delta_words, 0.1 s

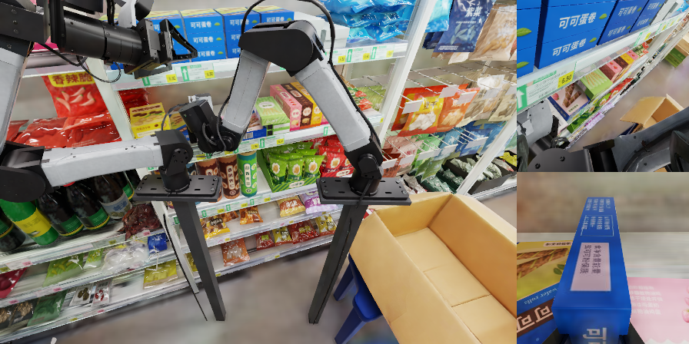R -182 370 682, -27 20 94, 96 -1 27, 24. L -169 136 520, 61 39 69, 79 -39 -47, 89. Camera 419, -1 65 76, 100 2 0

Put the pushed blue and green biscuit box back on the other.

R up 11 near 3 tipaway 2 ccw 1 close 10 L right 0 tipaway 0 close 1
